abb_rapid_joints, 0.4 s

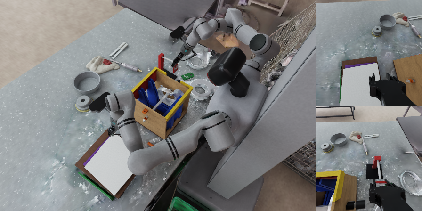R joints 53 75 -112 -110 -120 -100 249, 387 -207 194, 38 -4 -92, -10 -99 0, 42. L joints -38 -60 99 93 103 93 -205, 386 322 205, 26 -4 -97, -14 -99 0, 51. Camera -27 595 1090, 31 -46 -83, -83 -56 0
T_ROB_R: MoveAbsJ [53.3,74.8,-112.1,-110.1,-119.8,-100.2,249.3], vmax, fine, tool0;
T_ROB_R: g_MoveTo 41.5;
T_ROB_L: MoveAbsJ [-37.7,-60.2,99.4,92.8,103.4,93.0,-205.0], vmax, fine, tool0;
T_ROB_L: g_MoveTo 50.6;

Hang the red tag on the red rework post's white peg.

T_ROB_R: MoveAbsJ [53.7,74.7,-111.9,-105.4,-119.5,-97.7,244.7], vmax, fine, tool0;
T_ROB_R: g_MoveTo 0.2;
T_ROB_L: g_MoveTo 51.4;
